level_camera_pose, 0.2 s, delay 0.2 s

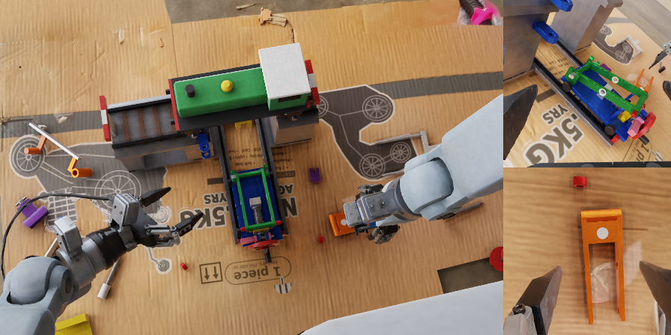R 221 1150 216, -18 98 2, -26 -7 96, 68. L -121 1060 234, 75 35 56, 65 -49 -58, 101. Camera 1206, 0 96 27, 100 0 0
R555788304482598502474493596068 L470765308575535556565451442101

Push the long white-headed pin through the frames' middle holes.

R553788305481598502473493596069 L470765308575535556565451443101
